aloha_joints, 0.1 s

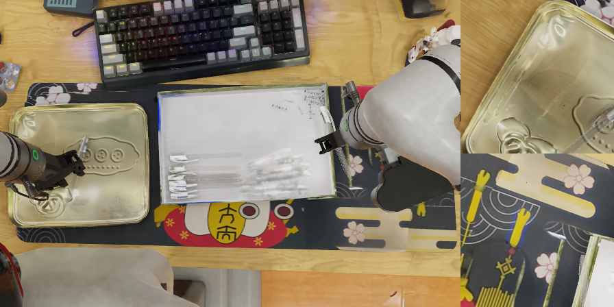R joints 14 62 -111 -108 -107 -85 12, 232 -351 63, 0 0 -100, -35 94 0, 8. L joints -76 -84 156 114 -80 -73 -135, 177 99 56, -7 2 -100, 55 -83 -5, 26. Camera 149 -202 714, 10 4 -99, 0 -100 -4
[-1.324, -1.474, 2.714, 1.981, -1.404, -1.266, -2.350, 0.43, 0.250, 1.075, -1.935, -1.882, -1.860, -1.479, 0.202, 0.12]

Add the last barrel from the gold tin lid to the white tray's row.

[-1.304, -1.449, 2.724, 2.013, -1.400, -1.260, -2.321, 0.45, 0.259, 1.060, -1.956, -1.883, -1.850, -1.461, 0.001, 0.00]
